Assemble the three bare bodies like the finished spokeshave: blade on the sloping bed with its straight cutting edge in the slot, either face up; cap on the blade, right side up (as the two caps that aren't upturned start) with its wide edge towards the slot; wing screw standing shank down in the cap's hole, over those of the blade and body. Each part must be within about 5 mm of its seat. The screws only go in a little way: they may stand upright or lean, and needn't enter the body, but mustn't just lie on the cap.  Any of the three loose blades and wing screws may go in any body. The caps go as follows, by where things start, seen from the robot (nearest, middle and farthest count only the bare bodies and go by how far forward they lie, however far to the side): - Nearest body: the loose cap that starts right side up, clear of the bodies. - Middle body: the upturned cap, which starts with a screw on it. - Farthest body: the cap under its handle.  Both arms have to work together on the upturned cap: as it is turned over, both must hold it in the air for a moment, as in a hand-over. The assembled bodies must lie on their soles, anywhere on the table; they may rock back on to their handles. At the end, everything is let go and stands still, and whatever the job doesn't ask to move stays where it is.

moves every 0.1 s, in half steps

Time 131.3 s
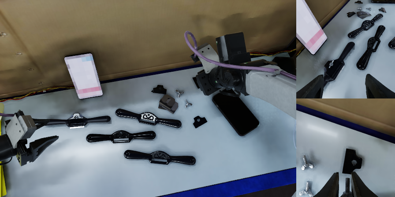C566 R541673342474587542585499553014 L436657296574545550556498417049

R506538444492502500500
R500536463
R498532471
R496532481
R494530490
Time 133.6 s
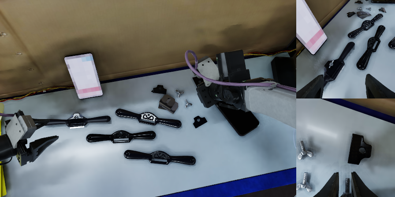C566 R541679338474586544584498554014 L436657296574545550556498417049

R501544478486502497500
R500538480488502497500
R503524484492502498500
R503514488
R503512488
R503512488
R503512488
R503512488
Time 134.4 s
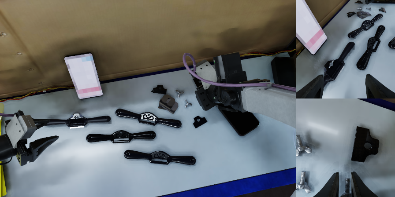C566 R541683336474587541584500553014 L436657296574545550556498417049

R503512488
R502510490
R501508494
R500504498
R500504498
R500504498
R500504498
R500504498
R500504498
R500504498
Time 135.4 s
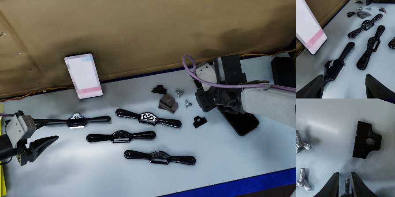C566 R541684335475588540585500553014 L436657296574545550556498417049

hold
hold
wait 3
R500502500
R500502500500500500514
R500502500500500500513
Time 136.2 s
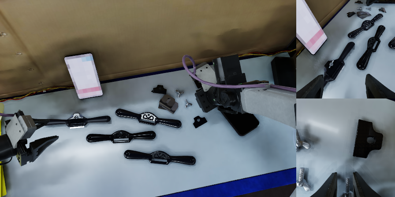C566 R541685335475588540585500553022 L436657296574545550556498417049

R500500500500500500508
hold
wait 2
R500490500
R500480500
R498456502
